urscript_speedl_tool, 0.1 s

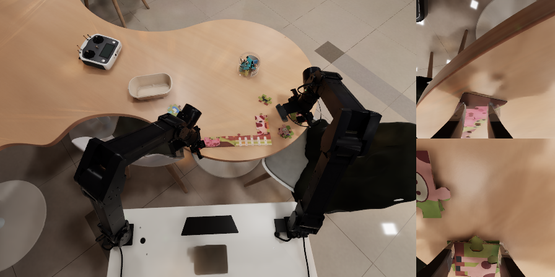R 360 789 434, 0 100 0, -23 0 97, 45. L -40 789 315, 32 94 12, -36 0 93, 23. Camera 805, -1 92 39, 100 1 0

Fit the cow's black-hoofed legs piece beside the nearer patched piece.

speedl(in_tool([0.020, 0.003, -0.056, 0.00, 0.00, 0.00]), a=5) # right
rq_move(143) # right
speedl(in_tool([0.000, 0.000, 0.000, 0.00, 0.00, 0.00]), a=5) # left
rq_move(190) # left
